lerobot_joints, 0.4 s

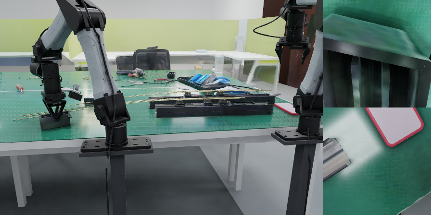R joints -11 74 79 -78 8 23, 246 -381 232, 26 -19 -95, -57 -82 1, 75. L joints 42 109 74 -56 0 107, 249 538 42, -2 -1 -100, -90 -43 2, 47. Camera -760 284 344, 95 -14 -27, -14 -99 0
{"right_j1.pos": -11.1, "right_j2.pos": 73.7, "right_j3.pos": 78.6, "right_j4.pos": -77.8, "right_j5.pos": 8.1, "right_j6.pos": 22.5, "right_grip.pos": 76, "left_j1.pos": 42.3, "left_j2.pos": 109.3, "left_j3.pos": 73.9, "left_j4.pos": -55.6, "left_j5.pos": -0.3, "left_j6.pos": 107.1, "left_grip.pos": 48}

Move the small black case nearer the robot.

{"right_j1.pos": -11.1, "right_j2.pos": 73.7, "right_j3.pos": 78.7, "right_j4.pos": -77.8, "right_j5.pos": 8.1, "right_j6.pos": 22.5, "right_grip.pos": 77, "left_j1.pos": 40.6, "left_j2.pos": 104.8, "left_j3.pos": 76.6, "left_j4.pos": -62.6, "left_j5.pos": -0.3, "left_j6.pos": 103.0, "left_grip.pos": 2}
